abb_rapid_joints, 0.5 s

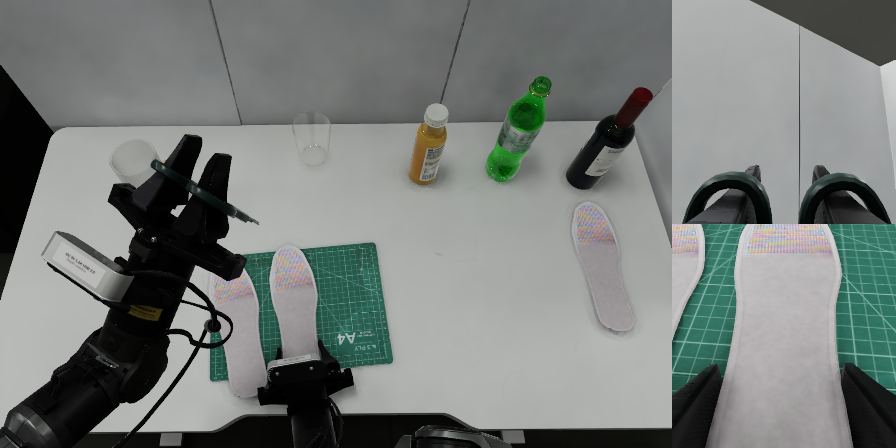R joints 86 136 -64 88 -54 -29, 220 83 13, 84 19 -50, 22 -98 -1, 60. L joints -33 62 -33 0 -64 0, 272 137 492, 67 -42 62, -54 -84 2, 26. Camera 21 17 855, 46 1 -89, 1 -100 -1
T_ROB_R: MoveAbsJ [85.8,135.5,-63.8,88.0,-54.5,-29.1], vmax, fine, tool0;
T_ROB_R: g_MoveTo 60.5;
T_ROB_L: MoveAbsJ [-32.8,62.2,-33.3,0.1,-64.2,-0.3], vmax, fine, tool0;
T_ROB_L: g_MoveTo 26.1;

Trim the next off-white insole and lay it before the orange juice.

T_ROB_R: MoveAbsJ [85.3,129.3,-62.4,90.8,-53.4,-35.2], vmax, fine, tool0;
T_ROB_R: g_MoveTo 19.1;
T_ROB_L: g_MoveTo 5.5;
